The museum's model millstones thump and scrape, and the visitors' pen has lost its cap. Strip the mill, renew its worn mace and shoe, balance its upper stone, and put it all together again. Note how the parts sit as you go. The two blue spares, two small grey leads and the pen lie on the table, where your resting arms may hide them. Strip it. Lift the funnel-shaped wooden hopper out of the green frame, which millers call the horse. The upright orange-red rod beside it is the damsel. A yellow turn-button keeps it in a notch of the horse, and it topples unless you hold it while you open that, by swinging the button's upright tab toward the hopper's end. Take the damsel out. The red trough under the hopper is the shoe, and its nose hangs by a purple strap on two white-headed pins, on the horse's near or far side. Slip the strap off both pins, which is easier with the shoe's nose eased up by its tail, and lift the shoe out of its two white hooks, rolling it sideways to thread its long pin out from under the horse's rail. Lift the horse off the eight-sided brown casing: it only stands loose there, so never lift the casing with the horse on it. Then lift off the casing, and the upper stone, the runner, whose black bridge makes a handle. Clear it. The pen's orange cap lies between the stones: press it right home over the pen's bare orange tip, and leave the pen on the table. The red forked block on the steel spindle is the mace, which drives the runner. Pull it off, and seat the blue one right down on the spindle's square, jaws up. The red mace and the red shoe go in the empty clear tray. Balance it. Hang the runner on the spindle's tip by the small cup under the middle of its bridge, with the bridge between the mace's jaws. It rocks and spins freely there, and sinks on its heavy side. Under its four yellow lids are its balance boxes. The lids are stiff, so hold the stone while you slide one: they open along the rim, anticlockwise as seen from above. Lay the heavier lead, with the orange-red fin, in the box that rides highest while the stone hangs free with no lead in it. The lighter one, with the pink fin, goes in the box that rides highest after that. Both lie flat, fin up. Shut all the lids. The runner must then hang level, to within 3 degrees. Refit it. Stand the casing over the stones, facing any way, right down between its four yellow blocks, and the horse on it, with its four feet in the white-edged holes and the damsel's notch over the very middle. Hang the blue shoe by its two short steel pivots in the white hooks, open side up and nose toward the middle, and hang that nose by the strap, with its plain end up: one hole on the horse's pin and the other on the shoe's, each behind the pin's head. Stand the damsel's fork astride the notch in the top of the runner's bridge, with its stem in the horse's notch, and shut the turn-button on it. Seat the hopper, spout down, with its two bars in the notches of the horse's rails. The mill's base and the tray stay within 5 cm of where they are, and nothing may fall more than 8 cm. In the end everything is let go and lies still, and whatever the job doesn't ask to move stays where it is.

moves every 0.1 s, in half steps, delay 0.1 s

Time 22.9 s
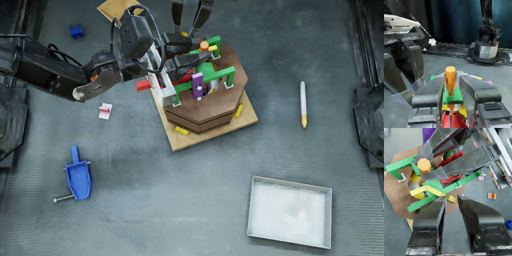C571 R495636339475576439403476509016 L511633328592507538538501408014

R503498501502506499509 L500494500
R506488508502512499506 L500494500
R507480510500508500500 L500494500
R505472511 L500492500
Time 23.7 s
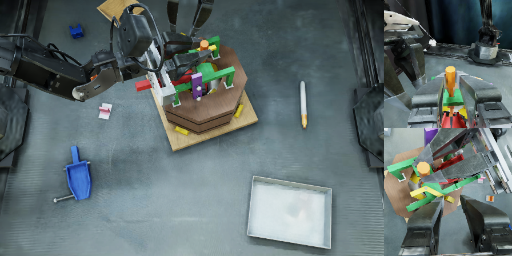C571 R494634339476576439403476508025 L511633328592507538538501408014

R504468509
R503472508
R502478506
R503484505
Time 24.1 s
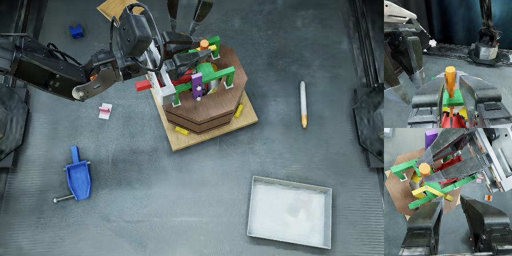C571 R495631339476576439403475508025 L511632328592506538538501408014

R502486506
R501488504
R502488503
R502488503
R501488504
R502490503
R502488506
R502488503
R502488503
R502488503
R501488504
R501488504
R502490503
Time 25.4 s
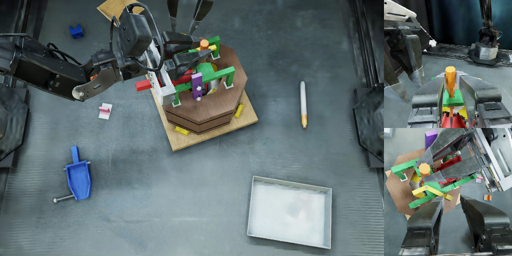C571 R495630340475576440403475508025 L511632328592506538538501408014

R502490503
R501490502
R501490502
R501488502
R501490502
R502490503
R501492502
R501490502
R501490502
R501488502
R524482508497516499500 L496498498
R549476516492530496500 L491498494
R565474522489540495500 L508494502
R567478525488542493500 L526494509
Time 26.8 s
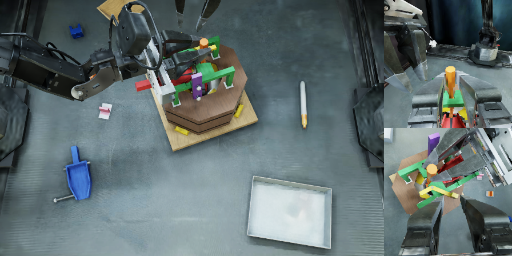C571 R499628341470575440404477519025 L511631328592506539539500408014

R568486519487542492500 L535484513
R566488516487542492500 L534480518
R562492514486540493500 L521458513
R560492515486538493500 L511442509501498502490
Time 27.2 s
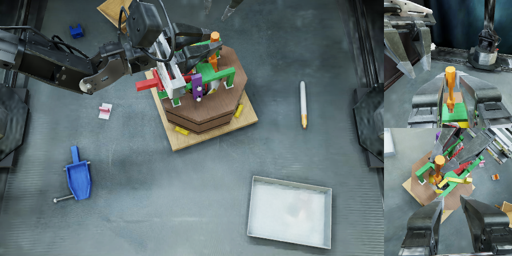C571 R510626345459572444412484544025 L516627329592506538538500408014

R545494511489526495500 L503444505
R537496509492522496500 L502432503
R538498506491522494500 L503426501
R540498509491526494500 L503416498
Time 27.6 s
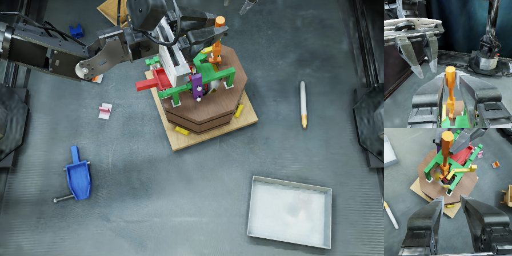C571 R518624347452570448420489559025 L517617330592506539539501408014

R531500506492520496500 L503436498
R530502509492520496500 L497440488497506495490
R534502508489522495500 L493436478497512495490
R540500514489526495500 L488420472498516494490
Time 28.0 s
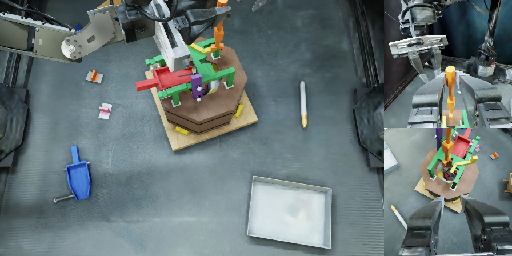C571 R523623349447570451428493569025 L517605329592506538538499407014

R527502508492518496500 L492444481499512496490
R514506503495508496500 L489450473498514494490
R503506498 L486450461497520495490
R502508496 L481438453497524492490
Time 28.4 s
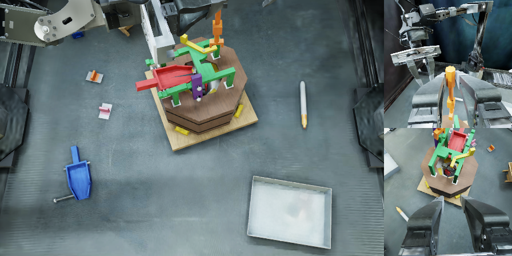C571 R527622350444569454434496575025 L515595324596503529529497404014

R502508499 L484452462499518496490
R502508499 L480466456500522500490
R503508498 L476472442499528506490
R502508499 L475476440500526507490
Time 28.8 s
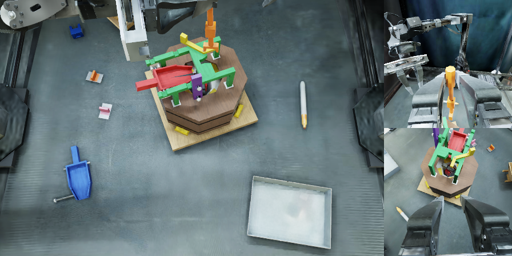C571 R527622350444569454434496575025 L511586316599501516516495401014

R502508499 L475506440500526514490
R503508498 L475534437501526519490
R503508498 L477550443501522523490
R502508499 L478566445502520528490
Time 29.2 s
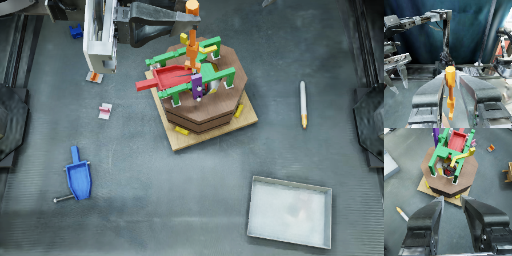C571 R527622350444569454434496575025 L505586305600507501501495400014

R503508498 L477576448502520532490
R502506499 L479576454507518529490
R501508497 L478578452507518529490
R502508499 L478582452504518531490
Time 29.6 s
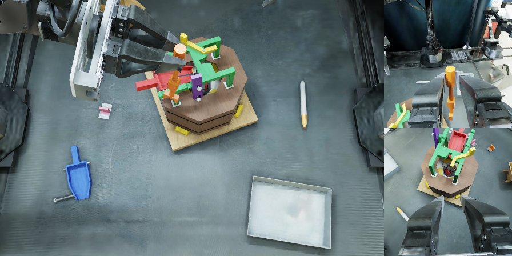C571 R527622350444569454434496575025 L500595297597522489490495401014

R503508498 L479578454503516529490
R502506499 L478578450502516532490
R501506497 L478580445504518536490
R501508497 L484566455504516528490
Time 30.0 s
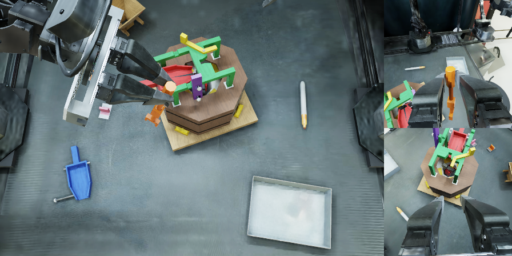C571 R527622350444569454434496575025 L495606289591537481481494402014

R502506499 L484564458506514527490
R501508497 L481566457508514531490
R502506499 L484560458507512529490
R503508498 L482562455507514529490
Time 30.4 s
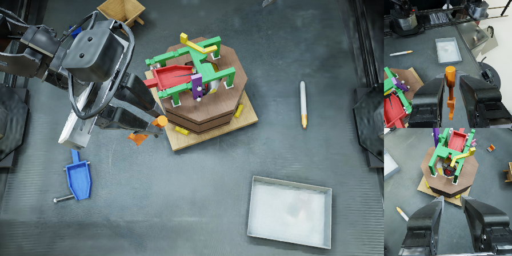C571 R527622350444569454434496575025 L490617282581553475474494404014

R502508499 L481566453508514531490
R502508499 L484558462508512526490
R501508497 L481560457512514528490
R502508496 L480564456514514532490
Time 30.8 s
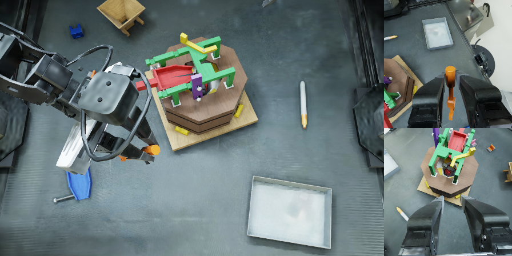C571 R527622350444569454434496575025 L485626275570566472468494406014

R503508498 L482556462511510527490
R501506497 L480556458513510527490
R502506499 L478562457516512531490
R503508498 L483554463514512524490
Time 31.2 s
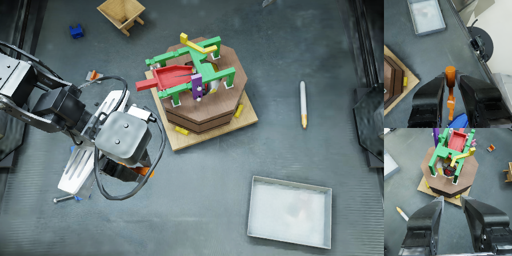C571 R527622350444569454434496575025 L481635269556578474463495407014

R502508499 L481554460517512525490
R501506497 L478562459521510527490
R502506499 L480552463517510522490
R503508498 L479554461518510524490
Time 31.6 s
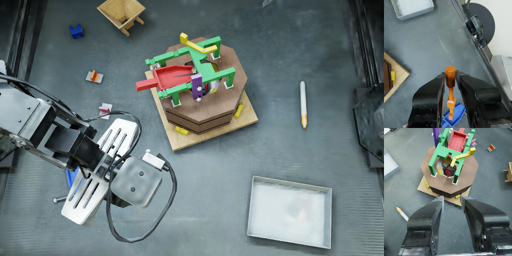C571 R527622350444569454434496575025 L476644263542588479457498410014

R502508499 L479558461522510526490
R502508499 L481550467519508521490
R501508497 L477552462522510519490
R502508499 L477558462526508521490
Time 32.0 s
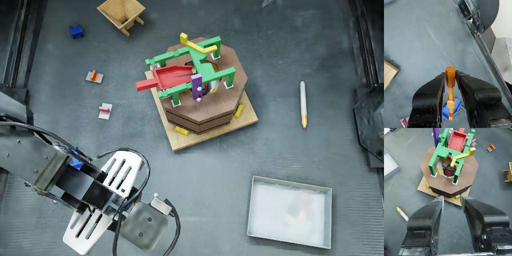C571 R527622350444569454434496575025 L472653257529595487452503412014

R501506497 L481550467524508518490
R501508497 L477550465526508517490
R502508499 L477556462530510516490
R502506499 L478548471524508515490
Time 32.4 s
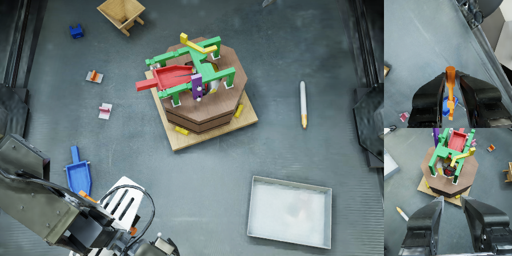C571 R527622350444569454434496575025 L468661252519598500448510415014

R502506499 L477548465528508513490
R502508499 L477556465532508512490
R503508498 L480548470526506509490
R503508498 L482548473519506507490
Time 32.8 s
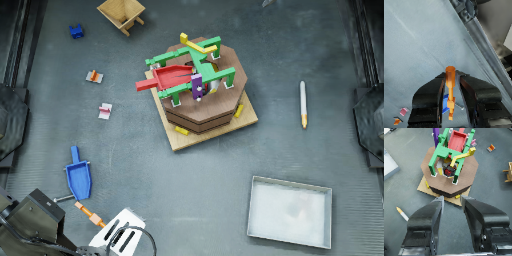C571 R527622350444569454434496575025 L464670247511598516443519420014

R501508497 L492546484514504503490
R503508498 L493548490514502503490
R501508497 L492540491511502502490
R501508497 L493530493508502502490
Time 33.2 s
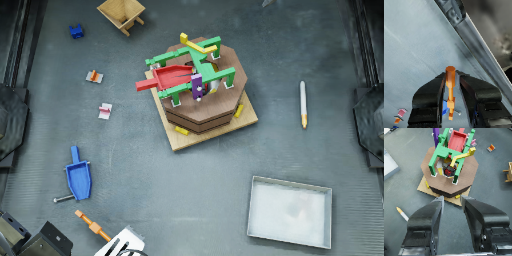C571 R527622350444569454434496575025 L462678244509597524440525424014

R502506499 L493526497
R503508498 L497522502
R502508499 L497520502
R501508497 L493522504
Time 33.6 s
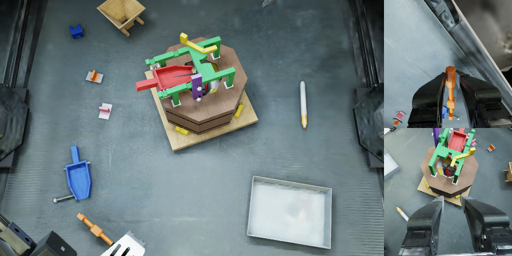C571 R527622350444569454434496575025 L462682243509596525440526425014

R502508499 L492524506
R503508498 L491524508
R503508498 L489522509
R501506497 L489516509
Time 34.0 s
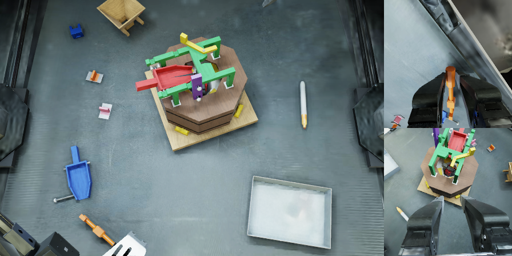C571 R527622350444569454434496575025 L462685243510596525440526424014

R502508499 L491510508
R501506497 L492508510
R502508496 L493506507
R502508499 L491508508
R502506499 L491506508
R501506497 L490508507
R502508499 L490508507
R502506499 L493506507
R502506499 L492506506
R502506499 L492506506
R502506499 L491506508
R501506497 L493504507
R503508498 L492506506
R501506497 L493506504
R502508499 L492506506
R502508499 L493506504
R501508497 L493504504
R502508499 L493506504
R503508498 L493506504
R501506497 L494506506
R502506499 L493504504
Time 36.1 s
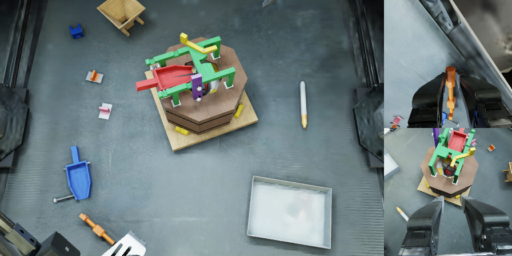C571 R527622350444569454434496575025 L462686244509596526440526424014

R502508499 L493504504
R502506499 L493506504
R501508497 L493504504
R488516472490510507500 L493504504504500502521
R473522446483516518500 L493504504504500502521
R474518450485514517500 L493504504504500502517
R468516442483516518500 L491508497
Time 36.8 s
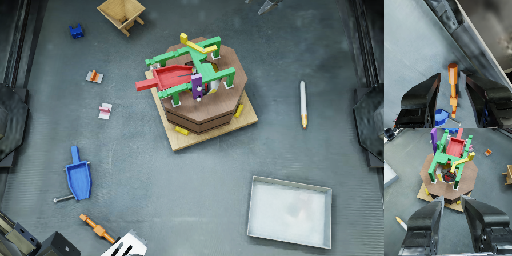C571 R525624346437563455440496580025 L463685245510596527440528425031

R465516432481520522500 L491508497
R459518424479524526500 L489508498
R457518421478524529500 L491508497
R459518424479522526500 L493480490498498501500
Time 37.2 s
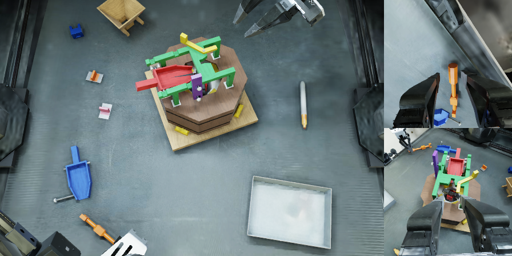C571 R519625336422548459451495587025 L463685245510596527440528425033

R462520429479522523500 L493450486499498498500
R473518446482516517500 L498444482
R478518452483516514500 L501438509494490492500
R476518453484516516500 L507434539492482488500
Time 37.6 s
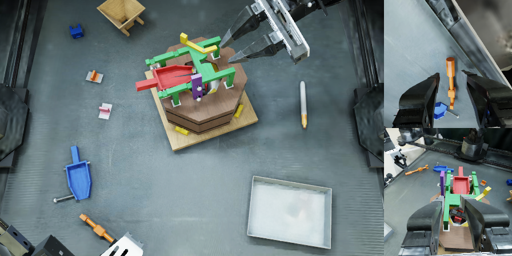C571 R513626325412531465462497593025 L461680244509596527441528424034

R473518446484516516500 L506434559491478487500
R484516458488510508500 L511438574490474485500
R496518479493504500500 L509444578490474485500
R501518494 L508444577492474484500
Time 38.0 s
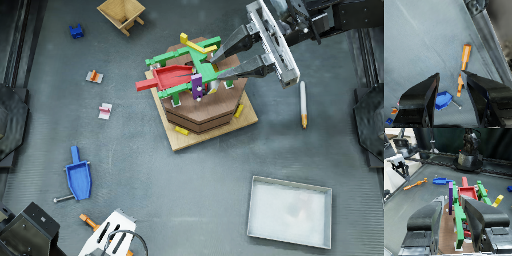C571 R509626318407521471470499595025 L463670251514596524452527416034

R502516496 L503462555495482489500
R502516496 L503462555493482490500
R502516496 L505458562492480488500
R504516495 L508450574493474486500
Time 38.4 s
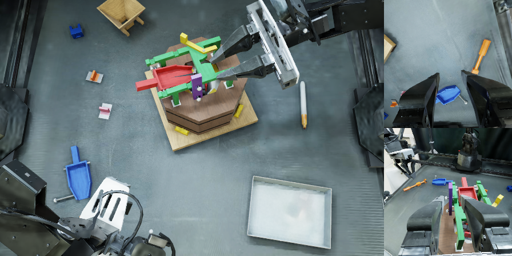C571 R509626319406520472471500596025 L464663260518596521464526410034

R504516495 L504466557496480491500
R502516496 L503468555494482492500
R503516493 L504462560492480488500
R504516495 L505452573492474484500
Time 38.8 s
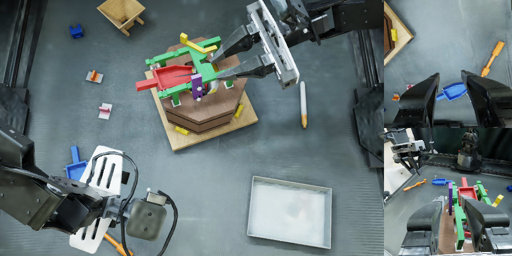C571 R509626319406520472471500596025 L466656269522596519477524406034

R503516493 L503468558493480490500
R504516495 L503468555494482492500
R503516493 L502466561493480490500
R504516495 L503458573492474488500
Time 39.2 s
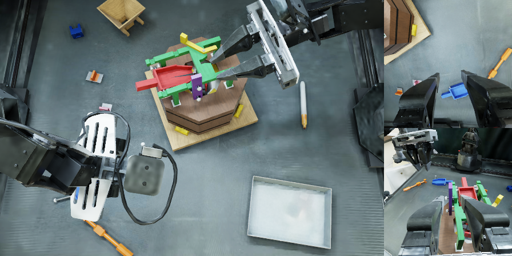C571 R509626319406520472471500596025 L468649278527595518490521403034

R504516495 L502470554494480492500
R503516493 L503474555494482492500
R503516493 L502472561493480490500
R503516493 L504466574492474488500
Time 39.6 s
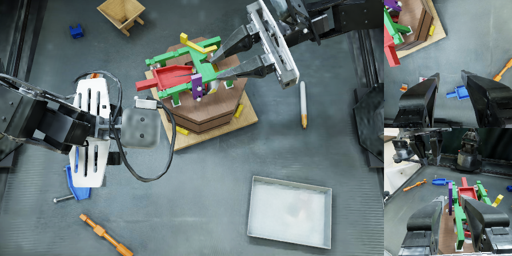C571 R509626319406520472471500596025 L470642288532593517503517402034

R504516495 L507476582490472485500
R503516493 L505490580490472485500
R503516493 L507498575491474487500
R503516493 L503510563493478490500
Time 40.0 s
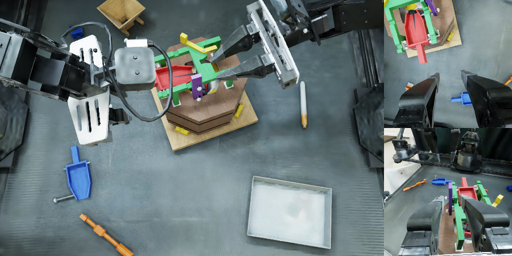C571 R509626319406520472471500596025 L472637300538591517519510402034

R504516495 L502520549493482493500
R503516493 L501524538494486494500
R502516496 L501522531495488496500
R502514496 L501520526498490497500
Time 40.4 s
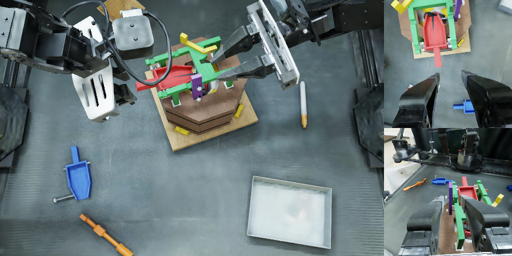C571 R509626319406520472471500596025 L473638308542589518529505405034

R502514496 L500518522498492497500
R502514496 L499518520497492499500
R501512494 L499516520497494499500
R501514497 L499518520497492499500
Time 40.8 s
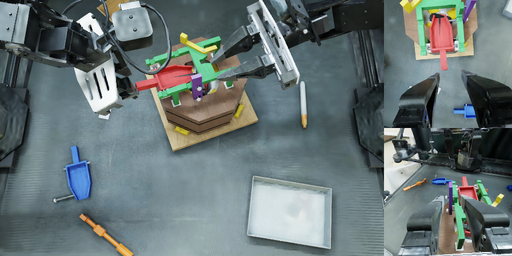C571 R509626318406520472471500596025 L474639311543588518533503406034

R501514497 L499516517497494499500
R502512496 L499514513
R502514496 L497510507
R502514496 L497508507
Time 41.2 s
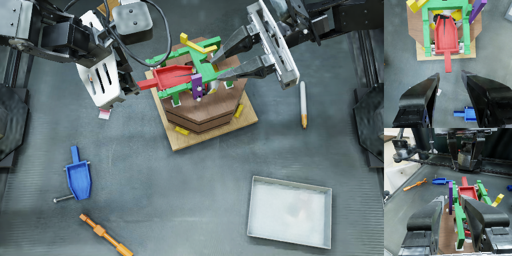C571 R509626318406520472471500596025 L474640313544588518536501407034

R501512494 L498510504
R501514497 L498510504
R501514497 L498508504
R501514497 L498508504
R501514497 L498510504
R502514496 L498510504
R502514496 L498508504
R502514496 L498510504
R502514496 L498510504
R501514497 L498508504
R502514496 L496510505
R501514494 L496510505
R501514494 L498508504
R501514497 L498508504
R501514497 L498510504
R501514497 L498510504
R501514497 L498508504
R501514497 L498510504
R501510497 L498508504
R502510496 L498510504
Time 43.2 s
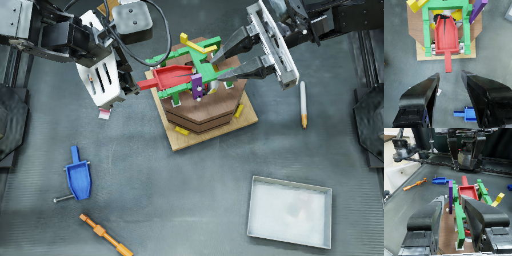C571 R509627318406521472471500596025 L474640313544588518536501407034

R501510497 L498508504
R502508496 L498510504
R483508492 L503526508
R467506486500498500500 L508538512
R458502484 L507544514502498503500
R470496487 L503538512
R473498489 L504532509
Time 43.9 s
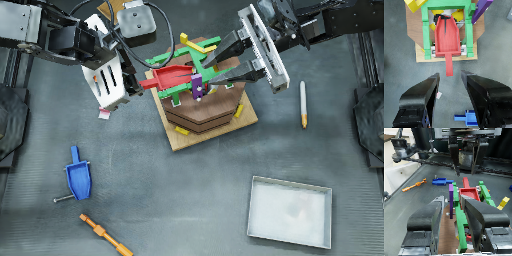C571 R505628317407521471471500596025 L476644314544588518536501407034

R474500491 L504530509
R474502491 L504530509
R479500490 L501526509
R486500493 L502526506
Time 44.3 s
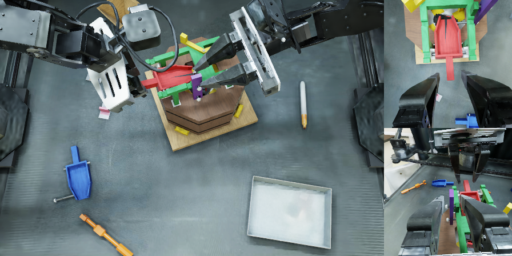C571 R501628316406521472471500596025 L477646315544588519536502407034

R491500497 L503528508
R493498497 L503530508
R495498496499498503475 L502522506
R495498496501498502475 L499518506
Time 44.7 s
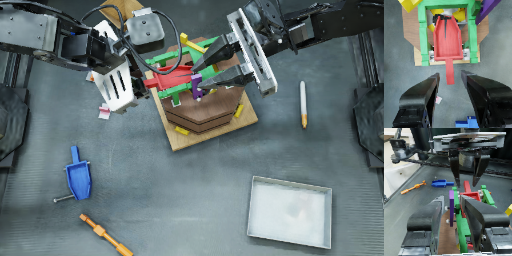C571 R501629316406521472471500596019 L478648315544588519536502407034

R495496496499498503487 L497514507
R495498496501498502495 L497516507
R495498496501498502495 L497514507
R497498495501498502495 L497514507
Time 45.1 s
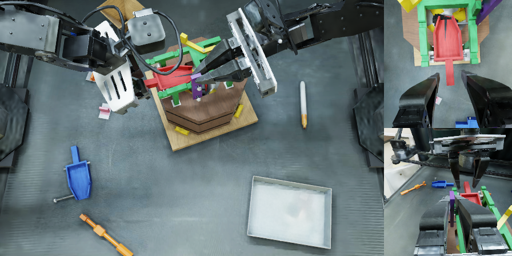C571 R500628316406520471471500596006 L478649315544588519536502407034

R497498495 L496514505499500503482
R497498495 L496514505499498503482
R497500495 L497514507499498503490
R497500495 L496512505
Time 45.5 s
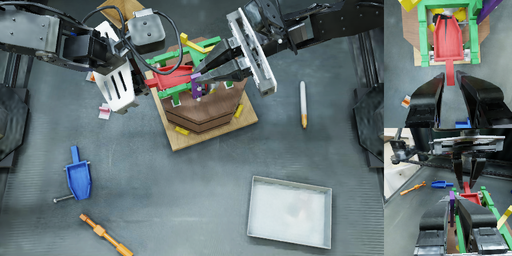C571 R500628316406520472471500596006 L478649315544588519536502407017

R497498495 L496512505
R497498495 L496512505
R498496497 L496512505
R498498497 L498510504
R498498497 L499510506
R497500495 L496512505
R498498497503490501495 L496512505
R499496498506482501495 L496512505
R501500502508478502495 L496512505
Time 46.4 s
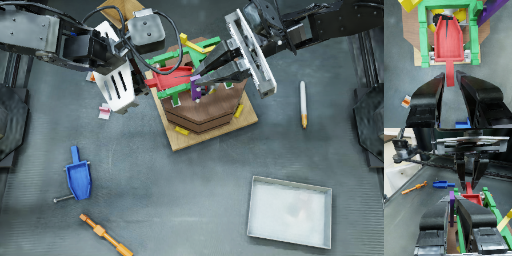C571 R500628315407520468467499594006 L478649315544588519536502407017

R502498503509476503495 L496512505
R501496502509476503495 L496512505
R502496503509476503495 L498510504
R501496504507486503495 L496512505
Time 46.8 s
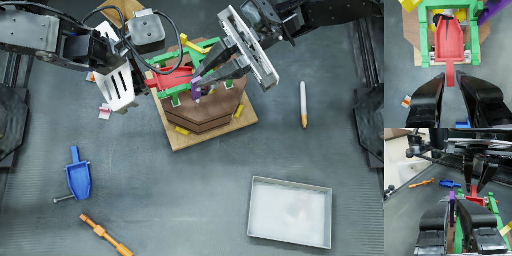C571 R501628314413521456453493588006 L478649315544588519536502407017

R502498506503494501495 L496512505
R501498504 L498510504
R499498506 L498510504
R497496507 L498512504
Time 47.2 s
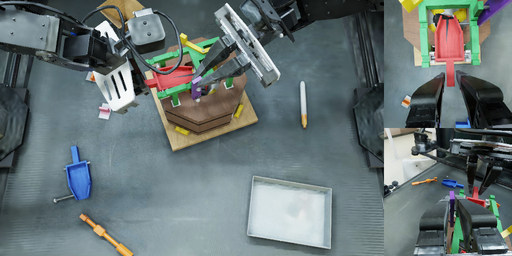C571 R501628314415521452449491586006 L478649315544588519536502407017

R498498508 L496512505
R500498507 L496512505
R500498507 L496512505
R498498508 L496512505
R498498508 L496512505
R500498507 L498510504
R500498507 L498510504
R499498506 L496512505
R500498507 L498512504
R500498507 L496510505
R499496506 L498512504
R499498506 L496512505
R499498506 L498512504
R498496508 L498510504
R500498507 L498510504
R500496507 L496512505
R500496507 L496512505
R498498508 L498510504
R499498506 L498510504
R499496506 L498512504
R502500503501502502495 L498510504
R507502500504502502495 L496512505
R506500501505502504495 L496512505
R506496501505502504495 L498512504
R506496498507502503495 L498512504
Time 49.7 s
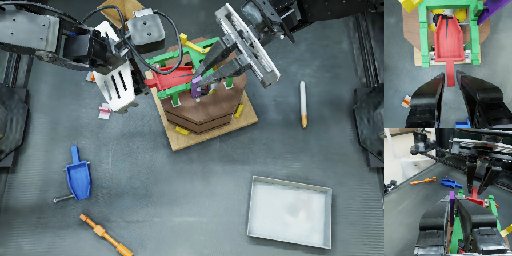C571 R501628314415521452449488585006 L478649315544588519536502407017

R506496494508500504495 L496512505
R506498491508498504495 L496512505
R508500487507498503495 L498512504
R508500490 L496512505
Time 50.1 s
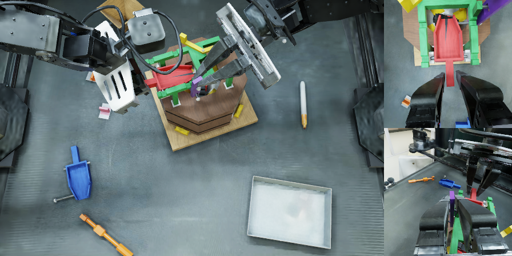C571 R501628314414521453450483585006 L478649315544588519536502407017

R508500490504498499495 L496512505
R509502492 L498510504
R509504492503498498495 L498512504
R509504492 L496512505
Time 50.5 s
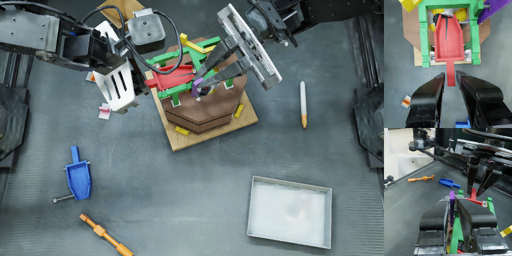C571 R502628313414522453449481584006 L478649315544588519536502407017

R511506491504498499495 L498512504
R509502489507496503495 L498512504
R507500486509496503495 L496512505
R509502484506496501495 L496512505
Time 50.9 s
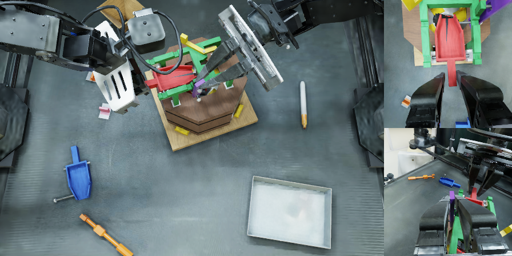C571 R502629312415522453449478583006 L478649315544588519536502407017

R511504483502494499495 L498512504
R512502485501494497495 L496512505
R512502485499494498495 L496512505
R508500487 L496512505501500504484
